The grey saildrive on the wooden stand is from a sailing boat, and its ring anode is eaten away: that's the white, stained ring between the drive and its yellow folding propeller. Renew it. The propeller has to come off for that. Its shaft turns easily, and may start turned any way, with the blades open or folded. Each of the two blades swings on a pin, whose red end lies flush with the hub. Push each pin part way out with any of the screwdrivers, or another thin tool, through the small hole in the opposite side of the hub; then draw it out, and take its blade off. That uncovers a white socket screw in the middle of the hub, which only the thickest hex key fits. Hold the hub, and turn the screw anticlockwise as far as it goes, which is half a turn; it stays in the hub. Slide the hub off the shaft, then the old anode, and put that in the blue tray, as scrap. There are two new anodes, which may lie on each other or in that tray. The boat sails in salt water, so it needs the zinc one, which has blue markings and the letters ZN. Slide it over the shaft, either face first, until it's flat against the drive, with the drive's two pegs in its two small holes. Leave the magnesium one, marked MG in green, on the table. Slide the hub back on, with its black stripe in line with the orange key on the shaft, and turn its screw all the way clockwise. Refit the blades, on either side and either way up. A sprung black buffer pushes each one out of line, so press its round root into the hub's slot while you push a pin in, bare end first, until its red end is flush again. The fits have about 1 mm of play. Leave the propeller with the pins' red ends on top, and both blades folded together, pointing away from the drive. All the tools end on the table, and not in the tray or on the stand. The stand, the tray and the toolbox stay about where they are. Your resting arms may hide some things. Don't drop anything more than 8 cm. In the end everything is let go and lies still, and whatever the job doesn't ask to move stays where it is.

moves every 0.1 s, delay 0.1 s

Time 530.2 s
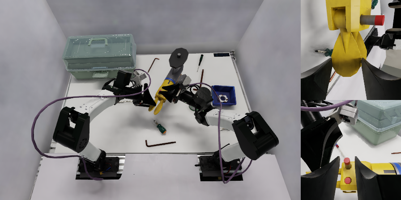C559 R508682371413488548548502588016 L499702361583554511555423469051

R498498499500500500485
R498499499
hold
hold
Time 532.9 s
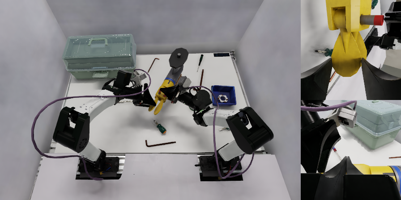C559 R508681371414484549549500587000 L499702361583554511555423469051

R503497499496499497500
R502505500496499497500
R501508500497499497500
R501504500
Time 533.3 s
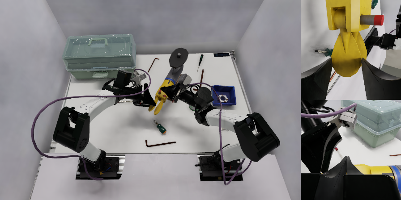C559 R508680371414487549550501587000 L499702361583554511555423469051

hold
hold
hold
R500497500
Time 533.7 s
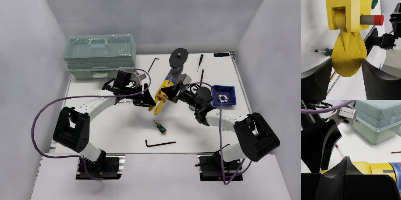C559 R508681371414488549549502587000 L499702361583554511555423469051

R500497500
R500498500
hold
hold
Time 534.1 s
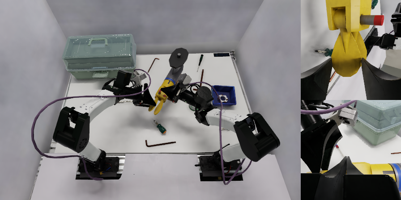C559 R508681371413488548549502587000 L499702361583554511555423469051

L498498501
L496497501501501499490
L494497502501504499490
L493496503501507499490
L492496504500509499490
L492497504499510500490
L495499502500507501490
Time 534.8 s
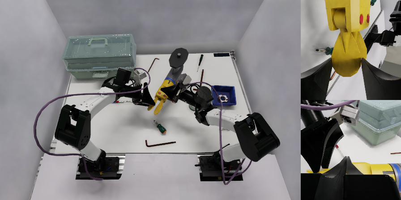C559 R508681371413488548549501587000 L498701362584555505553422466052

L498501500500504502490
hold
hold
hold
